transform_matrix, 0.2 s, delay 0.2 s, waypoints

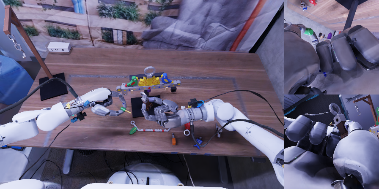R 411 16 295, 39 77 51, 83 -53 17, 15, tips -46 -153 236, -44 -175 237, -19 -135 143, 4 -133 146, 21 -137 140. L 408 109 236, -13 -71 -69, 96 -28 10, 11, tips -75 156 213, -77 177 215, -35 141 113, -14 141 110, 7 145 107. Camera 30 10 881, 58 4 -81, 6 -100 0
right matrix: -0.404 0.829 0.386 0.411 -0.354 -0.531 0.770 0.016 0.844 0.174 0.508 0.295; gripper: 0.015; thumb: -0.046 -0.153 0.236; index: -0.044 -0.175 0.237; middle: -0.019 -0.135 0.143; ring: 0.004 -0.133 0.146; little: 0.021 -0.137 0.140
left matrix: 0.264 0.955 -0.135 0.408 0.648 -0.279 -0.709 0.109 -0.715 0.100 -0.692 0.236; gripper: 0.011; thumb: -0.075 0.156 0.213; index: -0.077 0.177 0.215; middle: -0.035 0.141 0.113; ring: -0.014 0.141 0.110; little: 0.007 0.145 0.107

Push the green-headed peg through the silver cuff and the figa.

right matrix: -0.393 0.829 0.398 0.411 -0.353 -0.536 0.767 0.016 0.849 0.161 0.504 0.296; gripper: 0.000; thumb: -0.046 -0.152 0.237
left matrix: 0.379 0.893 -0.245 0.436 0.523 -0.425 -0.739 0.088 -0.764 0.152 -0.628 0.286; gripper: 0.000; index: -0.077 0.178 0.215; ring: -0.014 0.141 0.109
